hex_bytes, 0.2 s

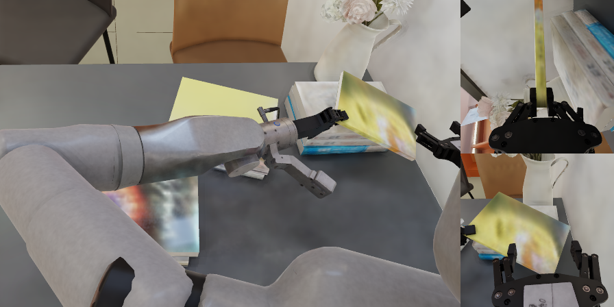R 484 516 460, -18 30 94, 98 -3 20, 70. L 324 585 522, 87 13 48, -22 96 15, 12. Camera 737, 14 81 57, 99 -17 0

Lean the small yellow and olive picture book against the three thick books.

8008008008008008000007FA801802800800800FFF
